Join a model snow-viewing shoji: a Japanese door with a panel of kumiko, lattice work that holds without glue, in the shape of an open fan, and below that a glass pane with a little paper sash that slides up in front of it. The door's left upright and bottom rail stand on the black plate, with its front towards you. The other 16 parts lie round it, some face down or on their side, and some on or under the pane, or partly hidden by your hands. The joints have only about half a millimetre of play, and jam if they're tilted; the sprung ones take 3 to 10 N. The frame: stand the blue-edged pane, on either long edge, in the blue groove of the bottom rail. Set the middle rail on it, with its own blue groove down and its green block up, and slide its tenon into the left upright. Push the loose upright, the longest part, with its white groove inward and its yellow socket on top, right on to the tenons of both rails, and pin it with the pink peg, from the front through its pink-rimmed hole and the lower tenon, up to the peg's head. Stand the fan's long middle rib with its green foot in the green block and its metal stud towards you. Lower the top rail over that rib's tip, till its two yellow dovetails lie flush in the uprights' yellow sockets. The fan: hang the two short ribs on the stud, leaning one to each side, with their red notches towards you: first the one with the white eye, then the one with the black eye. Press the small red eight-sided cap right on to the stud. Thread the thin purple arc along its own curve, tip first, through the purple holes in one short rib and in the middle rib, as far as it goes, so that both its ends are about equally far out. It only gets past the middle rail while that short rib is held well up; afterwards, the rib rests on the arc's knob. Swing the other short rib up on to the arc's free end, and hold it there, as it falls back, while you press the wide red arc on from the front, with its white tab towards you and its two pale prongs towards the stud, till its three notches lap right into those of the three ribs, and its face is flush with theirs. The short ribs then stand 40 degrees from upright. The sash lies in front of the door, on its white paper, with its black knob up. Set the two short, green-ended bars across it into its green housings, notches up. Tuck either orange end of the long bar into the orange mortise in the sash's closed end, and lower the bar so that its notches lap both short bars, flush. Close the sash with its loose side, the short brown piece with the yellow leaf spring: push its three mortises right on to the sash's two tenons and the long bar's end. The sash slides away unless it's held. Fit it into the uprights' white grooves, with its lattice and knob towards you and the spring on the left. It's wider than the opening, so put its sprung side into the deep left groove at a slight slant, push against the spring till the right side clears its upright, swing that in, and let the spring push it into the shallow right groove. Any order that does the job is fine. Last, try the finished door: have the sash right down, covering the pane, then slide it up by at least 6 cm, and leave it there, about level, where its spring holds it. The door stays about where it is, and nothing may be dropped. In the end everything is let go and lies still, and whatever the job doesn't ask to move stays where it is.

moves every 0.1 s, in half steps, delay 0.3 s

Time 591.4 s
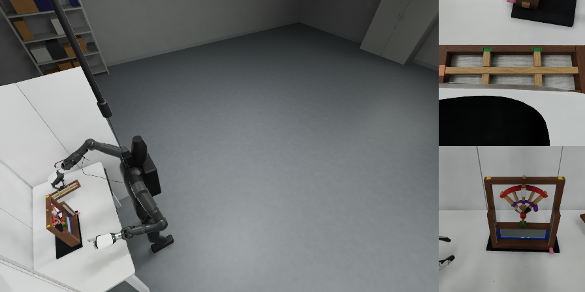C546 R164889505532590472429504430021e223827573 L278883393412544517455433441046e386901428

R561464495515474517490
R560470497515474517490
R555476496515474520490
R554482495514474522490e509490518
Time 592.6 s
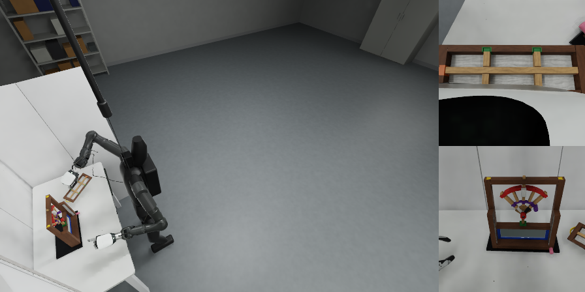C546 R197880502496599513472512405021e227817581 L278883393412544517455433441046e386901428

R555514462498472518490
R554516459496472517490
R554512452490470518490
R555512448489470517490
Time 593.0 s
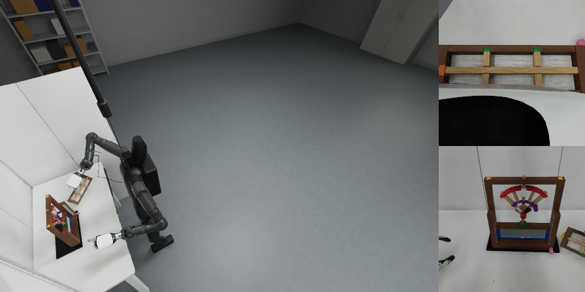C546 R205882496476596513490511401021e226822579 L278883393412544517455433441047e386901428

R556514446487472515490
R555514443484474516490e493578478
R553514439483476515490e497586476
R551516438483476515490
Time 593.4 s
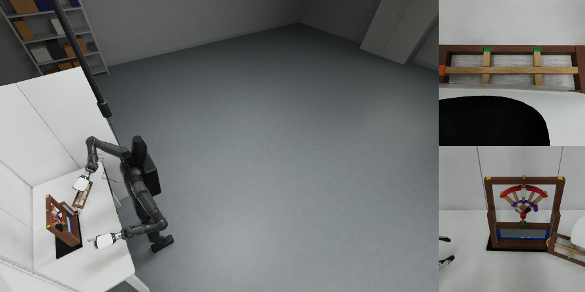C546 R214883486461592501510505401021e224832576 L278883393412544517455433441047e386901428

R534512460488484507490
R531512458489486509490
R530508445483484518490e513586477
R527510456486488510490e518584488
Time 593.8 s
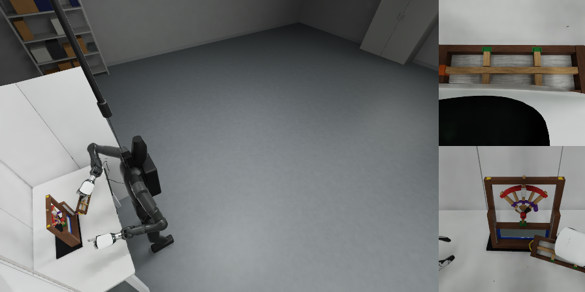C546 R224886476453587486524497403021e223846571 L278883393412544517455433441047e386901428

R525518456487490508490
R520514441485488519490
R519508450488490514490e521570476
R516516451490492515490e531578475
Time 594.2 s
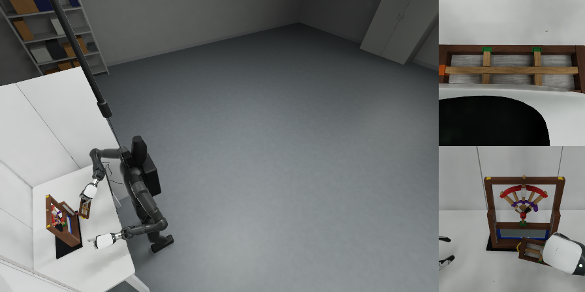C546 R227888467445579474532492406021e225858566 L278883393412544517455433441047e386901428

R506518441485494522490
R505520450490496515490
R498522453496498517490e527552467
R489518452495498521490e528552469
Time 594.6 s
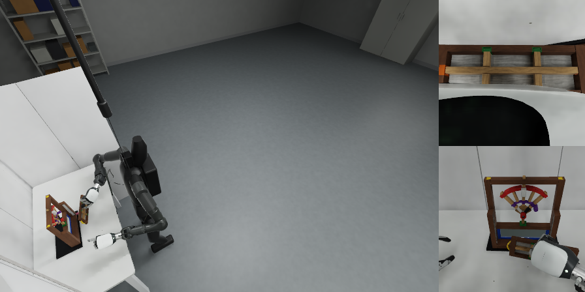C546 R230890456436567464540490409021e229870561 L278883393412544517455433441047e386901428

R488518453496500517490
R490514472498500511490
R488506478501500510490
R486502478501500510490e514520486
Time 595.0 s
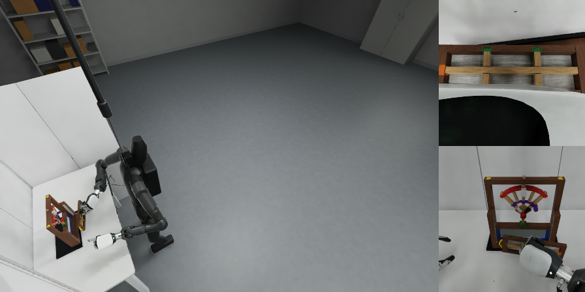C546 R228894447428558463542493409021e233878554 L278883393412544517455433441047e386901428

R486502478501500510490e516522487
R485498483498502506490
R486502488499502504490
R489498488498500506490
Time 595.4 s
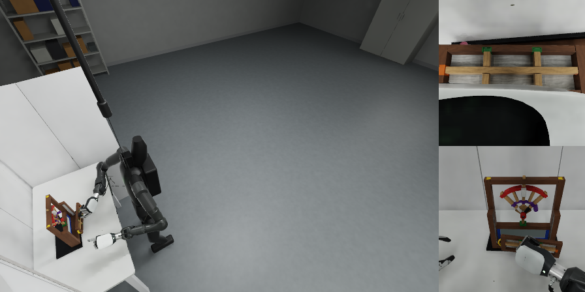C546 R226896443424554463542497409021e235881550 L278883393412544517455433441047e386901428

R489498488500500507490
R490496486500500507490
R493494488498498506490e509510494
R498492492e508510498
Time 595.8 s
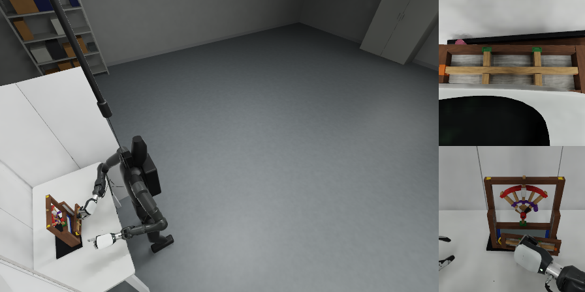C546 R223898442422552466540500408021e236883549 L278883393412544517455433441047e386901428

R499492497
R500496500
R501494498
R501494498
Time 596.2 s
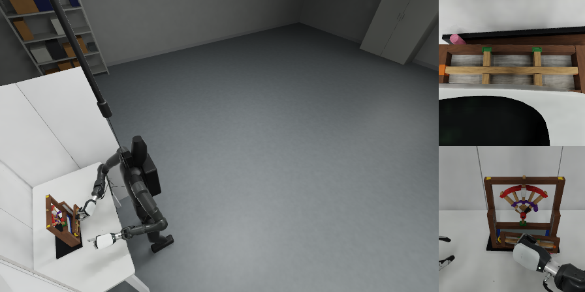C546 R222898440421550465540500408021e237884548 L278883393412544517455433441047e386901428

R501494498
R500496500
hold
hold
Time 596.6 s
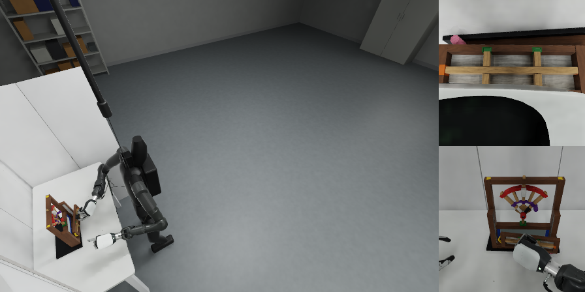C546 R223898440421550465540500409021e237885548 L278883393412544517455433441047e386901428

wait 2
R489498495
R481496492498498499490
R477494492
R480496494
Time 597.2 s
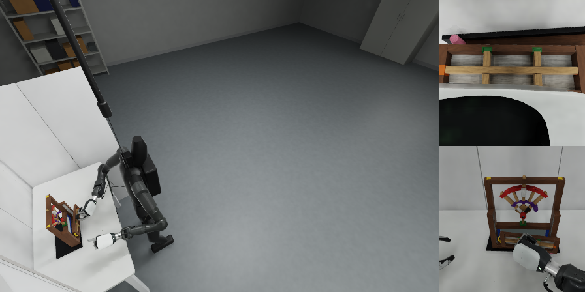C546 R223897440421550464541500409021e237884548 L278883393412544517455433441047e386901428

R490498491501500498490
R499500487
R503500485500498500490
R505500482
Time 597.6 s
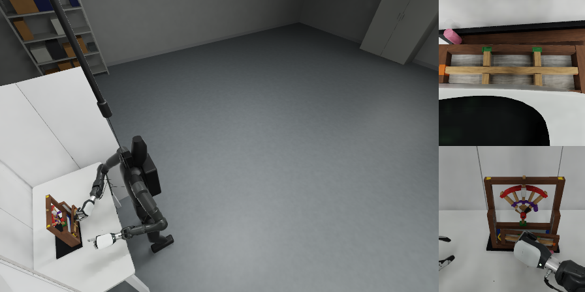C546 R220897439421550463542499409021e236884547 L278883393412544517455433441047e386901428

R503502485e508510488
R502500489e507508493
hold
hold
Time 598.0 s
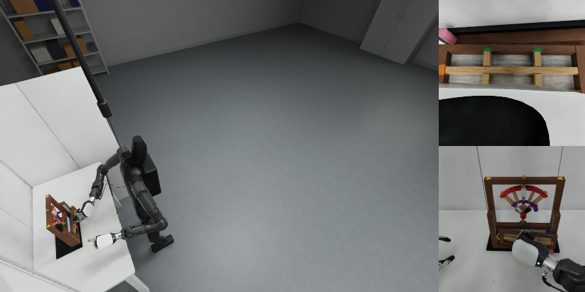C546 R220897436422550463543499410021e236884545 L278883393412544517455433441047e386901428

hold
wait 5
R503500495500498500490
R507500490
R506500492
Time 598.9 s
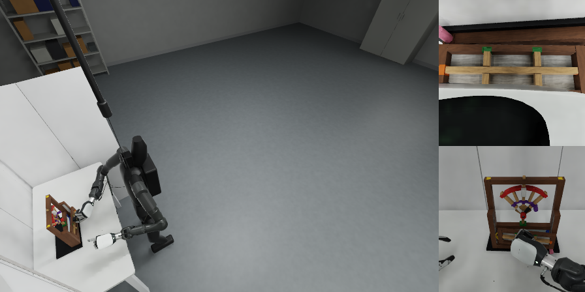C546 R220897435422550462543499410021e237884544 L278883393412544517455433441047e386901428

R507502493
R506502492502498501490
R507500490
R504500491
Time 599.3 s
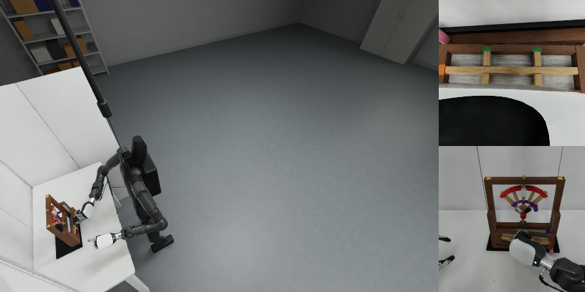C546 R221897434422550462544499410021e237885543 L278883393412544517455433441047e386901428

R505498489
R506498487
R507496490
R506496494
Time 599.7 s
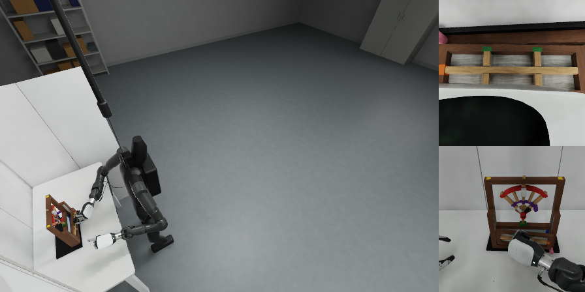C546 R221898433422550462543500410021e237885542 L278883393412544517455433441047e386901428

R506496494
R506496494
R506496494
R506496494
R505496496
R505496496
R504496498
R504496498
R504498498
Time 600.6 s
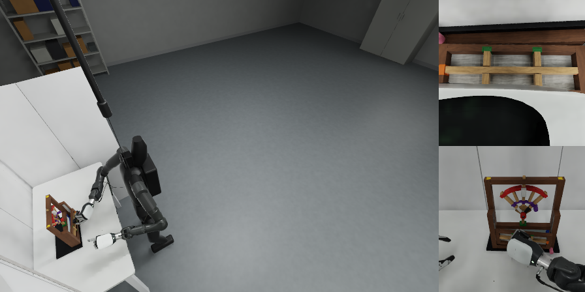C546 R222898432422550462544500410021e237885540 L278883393412544517455433441047e386901428

R504498498
R504496498
R503498499
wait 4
R504498493
R508496488
R508496488
R506498492
R503500495
hold
hold
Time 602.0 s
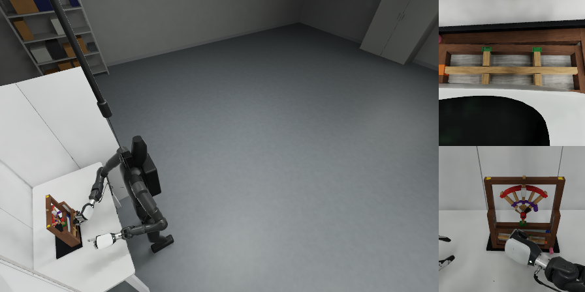C546 R223897431422550462544500410021e238885539 L278883393412544517455433441047e386901428

hold
R497498498500494500490
R492498497500492500490
R488498499498490499490
R487500498498492499490
R487500498501492498490
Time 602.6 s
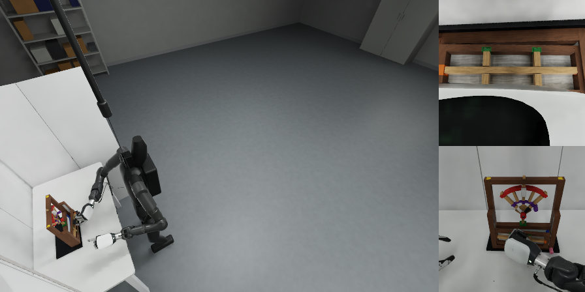C546 R222897430423550460546500411021e237884539 L278883393412544517455433441047e386901428

R487500498501492498490
R489500498
R493500500
R494500501
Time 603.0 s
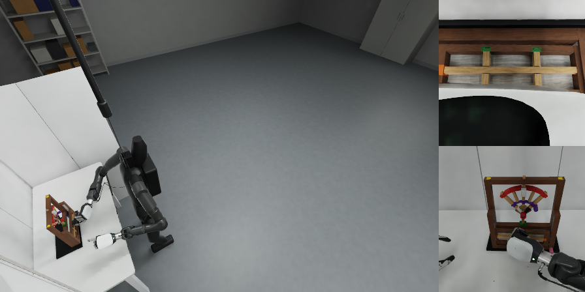C546 R221897429426550455552500414021e236883540 L278883393412544517455433441047e386901428

R494500501
R494500501
R494500501
R494500501
R494500501
R494500501
R494502501
R494500501
R494500501
R496500499
R493500500501500498490
R493500500500498500490
R491500503
R490500508
